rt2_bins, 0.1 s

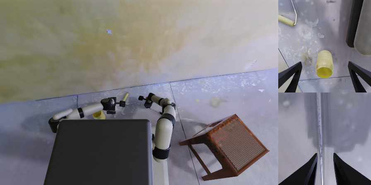R 422 -107 22, -7 17 -98, 90 -42 -14, 29. L 305 183 277, 2 0 -100, -100 -2 -2, 89. Camera -126 -40 1387, 46 1 -89, 0 -100 -1

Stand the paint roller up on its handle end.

0 128 128 128 128 127 128 255 128 128 128 128 128 128 3
